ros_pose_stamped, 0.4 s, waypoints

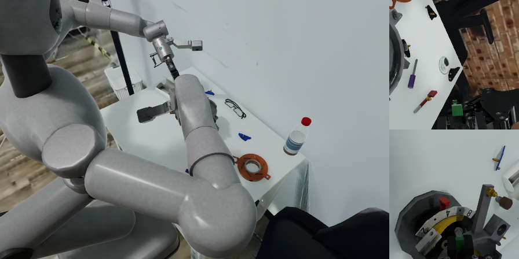R 349 -61 213, 18 48 -86, 27 82 51, 7. L 412 -2 267, -17 -86 -48, -34 -41 85, 27. Camera 21 -565 878, 39 49 -78, 78 -63 0
right_pose: {position: {x: 0.3493, y: -0.0613, z: 0.2126}, orientation: {x: 0.156, y: 0.952, z: 0.258, w: 0.051}}
right_gripper: {position: 0.0065}
left_pose: {position: {x: 0.4123, y: -0.0025, z: 0.2674}, orientation: {x: 0.839, y: -0.192, z: 0.016, w: 0.510}}
left_gripper: {position: 0.0265}

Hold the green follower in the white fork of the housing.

right_gripper: {position: 0.0000}
left_pose: {position: {x: 0.4076, y: -0.0186, z: 0.2561}, orientation: {x: 0.842, y: -0.193, z: 0.013, w: 0.504}}
left_gripper: {position: 0.0217}
